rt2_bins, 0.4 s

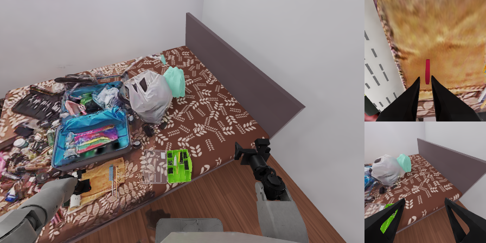R 449 -232 430, 93 2 -37, 1 -100 -4, 89. L 334 657 17, 3 0 -100, 27 -96 1, 25. Base. Camera 158 60 1038, 56 0 -83, 0 -100 0

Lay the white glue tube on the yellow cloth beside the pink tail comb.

0 128 128 128 128 128 128 2 134 130 138 126 125 128 181 128 128 128
